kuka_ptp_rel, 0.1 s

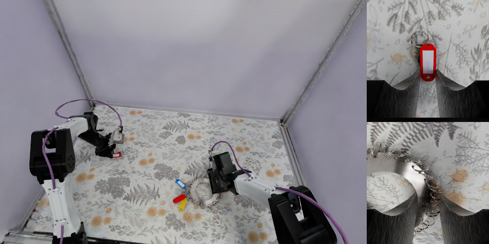R joints 25 93 44 -14 3 6, 292 -174 17, 43 15 -89, 32 -95 -1, 33. L joints 13 125 90 -58 35 91, 402 333 26, 10 -55 -83, -98 -22 2, 22. Camera -87 -32 847, 67 4 -74, 9 -100 3

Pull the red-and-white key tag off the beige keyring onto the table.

R: PTP_REL {A1 0.10, A2 0.07, A3 0.03, A4 0.04, A5 0.05, A6 0.09}
R: GRIP(0.0)
L: PTP_REL {A1 0.05, A2 0.08, A3 0.62, A4 -0.54, A5 0.00, A6 0.06}
L: GRIP(46.5)
